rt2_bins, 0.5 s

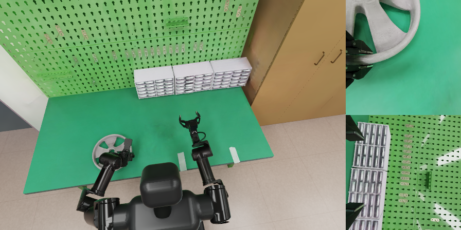R 651 -203 261, 98 11 14, 10 -99 8, 107. L 488 245 28, 53 -4 -85, -26 -96 -12, 19. Camera -128 -49 1390, 56 -4 -83, -11 -99 -3

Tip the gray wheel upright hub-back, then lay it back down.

0 128 128 128 128 128 128 0 129 128 126 128 128 128 255
